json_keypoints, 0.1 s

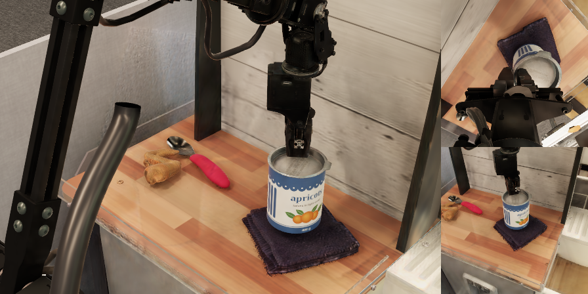R 365 53 107, 1 -1 -100, -72 -69 0, 7. Camera -148 -392 549, 56 62 -55, 75 -67 0
{"arm": {"points": [364.3, 55.1, 227.4, 374.6, 62.7, 107.4, 355.4, 44.3, 107.5]}}

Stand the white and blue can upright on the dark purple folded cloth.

{"arm": {"points": [361.9, 48.5, 211.3, 371.3, 54.5, 91.4, 356.8, 40.9, 91.3]}}
